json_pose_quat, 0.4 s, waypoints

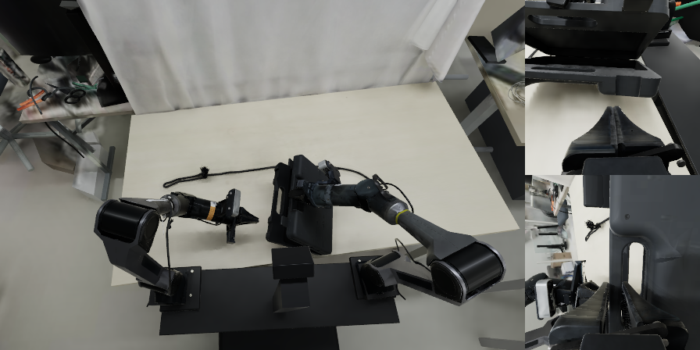R 217 -78 192, 30 74 -60, -11 -60 -79, 13. L 168 50 123, -8 -86 -50, -100 8 2, 0. Camera -102 25 956, 45 -1 -89, -5 -100 -1
{"right": {"position": [0.217, -0.078, 0.192], "rotation": [0.433, -0.887, 0.115, -0.111], "gripper": 0.013}, "left": {"position": [0.168, 0.050, 0.123], "rotation": [0.375, 0.591, -0.633, 0.332], "gripper": 0.000}}

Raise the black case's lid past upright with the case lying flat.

{"right": {"gripper": 0.000}, "left": {"position": [0.198, 0.020, 0.167], "rotation": [0.326, 0.650, -0.598, 0.337]}}
